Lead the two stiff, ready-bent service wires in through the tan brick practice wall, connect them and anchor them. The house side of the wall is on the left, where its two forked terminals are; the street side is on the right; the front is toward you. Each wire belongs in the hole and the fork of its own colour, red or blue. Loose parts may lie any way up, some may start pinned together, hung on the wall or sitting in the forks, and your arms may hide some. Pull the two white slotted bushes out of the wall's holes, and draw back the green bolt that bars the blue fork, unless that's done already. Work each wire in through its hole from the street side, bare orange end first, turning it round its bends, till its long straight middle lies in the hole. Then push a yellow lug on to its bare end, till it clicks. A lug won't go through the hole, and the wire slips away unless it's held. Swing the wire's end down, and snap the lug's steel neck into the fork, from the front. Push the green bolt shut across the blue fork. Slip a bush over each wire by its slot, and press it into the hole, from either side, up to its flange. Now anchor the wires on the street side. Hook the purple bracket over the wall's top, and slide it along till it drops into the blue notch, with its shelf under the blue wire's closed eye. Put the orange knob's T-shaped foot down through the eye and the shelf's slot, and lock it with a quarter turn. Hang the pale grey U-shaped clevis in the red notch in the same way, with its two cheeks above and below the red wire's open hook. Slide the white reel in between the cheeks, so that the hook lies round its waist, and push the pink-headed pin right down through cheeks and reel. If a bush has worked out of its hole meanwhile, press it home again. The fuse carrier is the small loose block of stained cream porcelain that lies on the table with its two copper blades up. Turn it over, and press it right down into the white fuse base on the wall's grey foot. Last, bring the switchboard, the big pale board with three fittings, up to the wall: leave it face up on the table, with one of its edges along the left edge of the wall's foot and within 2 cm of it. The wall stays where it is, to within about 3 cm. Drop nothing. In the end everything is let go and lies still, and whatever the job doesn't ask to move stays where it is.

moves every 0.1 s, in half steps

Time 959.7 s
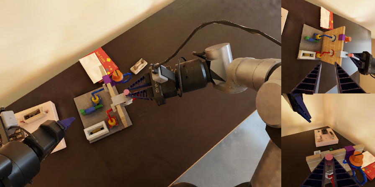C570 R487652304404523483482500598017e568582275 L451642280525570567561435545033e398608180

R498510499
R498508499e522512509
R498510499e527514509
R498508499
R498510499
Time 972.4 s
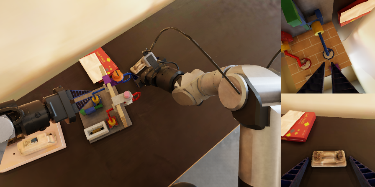C570 R496701355437550559568500573097e560604288 L457670310571546554461462584016e401640207

R495504503e511510504
Re514506502
hold
hold
hold
hold
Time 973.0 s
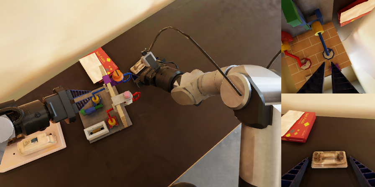C570 R495702355437550559568500573097e562605289 L457670310571546554461462584016e401640207

R500500500500502500460
R500500500500502500460
R499500497500498500460
R501500498500498500460
R502500501500500500460
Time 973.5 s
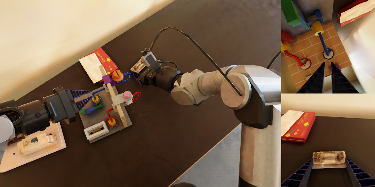C570 R496702355437550559568500573073e562605289 L457670310571546554461462584016e401640207

R500500500500500500460
hold
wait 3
R500474500 L496484486508506509537
R500446500 L493466470516514516537
R498430493492502506490 L490442453527524526523
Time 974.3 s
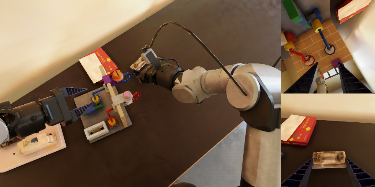C570 R496695355437551558569502573073e566601287 L456666305570548552471452583050e400637204

R502432482482502511490e571466481 L490430440534530532505
R500422468469502517490e604480477 L493422439539534536500
R497412459459504522490 L498422441540536538500
R496402454456506526490 L508424448541536543500
R499400451451506528490 L517426455543536548500
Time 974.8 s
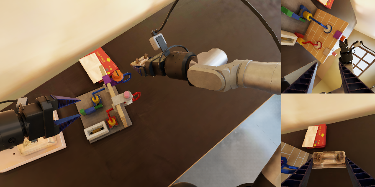C570 R497675344430558542568538562073e590597280 L455647290567556549519423561053e397626196

R500394448448506530490 L529428461545538550500
R501390450448506530490e545496472 L536432467546538553500
R502392448446506529490e526488477 L544438474546536553500
R503392451446506529490 L547440477546534553500
R498398447445506528490 L545446479541532549500
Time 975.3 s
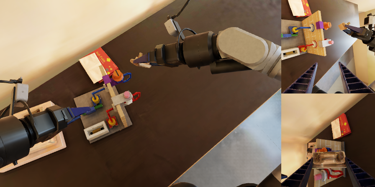C570 R498648329417553516555579526073e601598275 L464631283554565554569430515053e399615197

R493406443445506526490 L543452483536530545500
R484422438445504522490 L535468488526522531500
R477434434446500518490 L526476492519516521500
R467454428447498514490 L512490495509508511500
R456470423446496512490 L507496498
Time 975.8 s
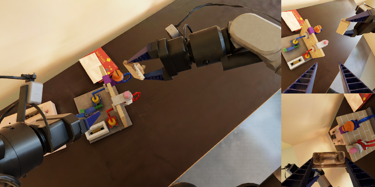C570 R492631312408539494540589478073e601598274 L470625281547566558584446493053e401610200

R444490414445492507490
R438502413446492506490
R437510414448492504490
R440514420451490503490e459498522
R453512438463492503490e463498517
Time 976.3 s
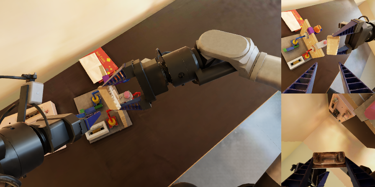C570 R476631291408526471538572442073e594598279 L470625281548566558584446493053e401610200

R471512455475494500490
R486506479487498500490
R494502492
hold
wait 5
L509512511
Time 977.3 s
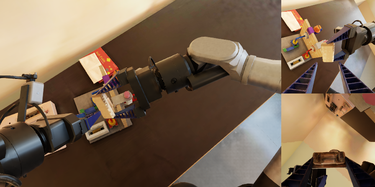C570 R473633287408523468539567436073e591599280 L470625282547566558584446493053e401610200

L517522520
L520528521
L519526521
L517526518
L518524516
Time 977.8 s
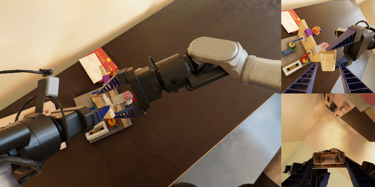C570 R473633287408523468539567437073e591599281 L475631287547566558584446493053e402612205

L510514509
L504504501
hold
hold
L500500500500498500460
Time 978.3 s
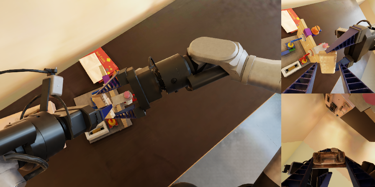C570 R473633287408523468539567437073e591599281 L476632288547566558584446493045e402613206

L500500500500498500460
L500500500502500501462
L500500500502500501465
L501500498500500500465
L501500498500500500465
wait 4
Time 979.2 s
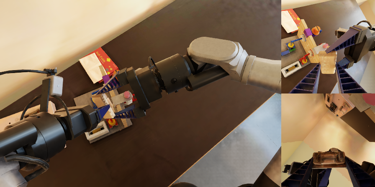C570 R473633287408523468539567437073e591599281 L476632288547566559584446493036e402613206

R500500500500500500514
R500500500500500500512
R500500500500500500510
hold
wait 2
R525494508
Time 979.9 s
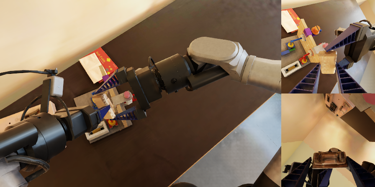C570 R474632287408523467539566437084e592599280 L476633288547566559584446493036e402613206

R548488515
R551488525 L492520499487480494490
R544490521 L484542497475462488490
R525494512 L480564489463448484490
R508498507 L475574488456436481490
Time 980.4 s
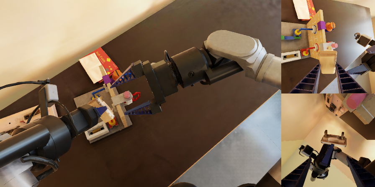C570 R483630290408523468539566436084e597599277 L472642287536574557573440533036e403612206

L475580488454434481490
L477580486454434481490
L477580486454434481490
L477576488454434481490
L475578488452434480490
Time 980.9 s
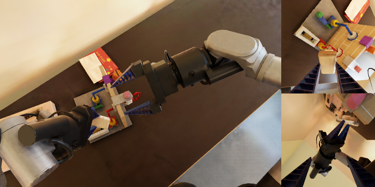C570 R484630290408523468539567437084e597599277 L465662284520590538520458589036e405613211

L475578488452432478490
L475578488452432478490
L477578488454434481490
L480562491463448484490
L486548491473462487490
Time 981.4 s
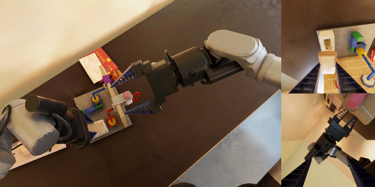C570 R484630291408523468539567437084e597599277 L459680281523596514462496593036e406618216

L493524496485480493490
L501510498496496499490
L503502499
hold
hold
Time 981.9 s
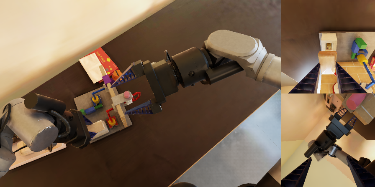C570 R484630291408523468539567437084e597599277 L458682281524596511457500590036e406620216

hold
L503508499
L501514498497500501490
L501514498
L500508500
L500508500
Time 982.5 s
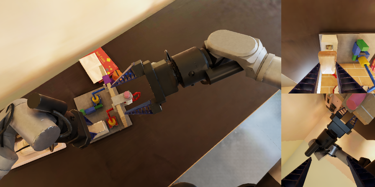C570 R484630291408523468539567437084e597599277 L458684281523597511457500590036e406620216

L502510501498502499490
L503512499
L501512498
L501508498
L503504499
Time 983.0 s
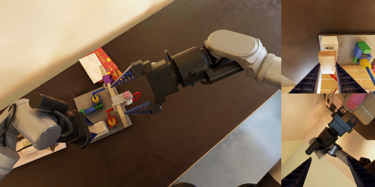C570 R484630291408523468539567437084e597599277 L458686281524597510458501591036e406621217

hold
hold
L500508500
L500516500
L501520498
L503520499
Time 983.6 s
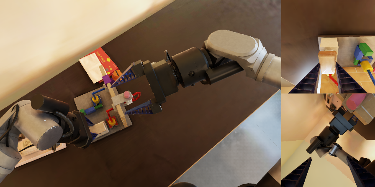C570 R484630291408523468539567437084e597599277 L458689281524597510458501591036e406622217

L502514501
L502510501
L500510500
L500512500
L500510500
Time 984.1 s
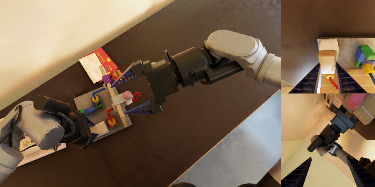C570 R484630291408523468539567437084e597599277 L458690281524597510458501591036e406623217

L500510500
L500510500
L500510500
L500510500
L500504500
L500498500
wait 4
L500500500500500500535
L500500500500500500535
L500500500500500500528
L500500500500500500509
hold
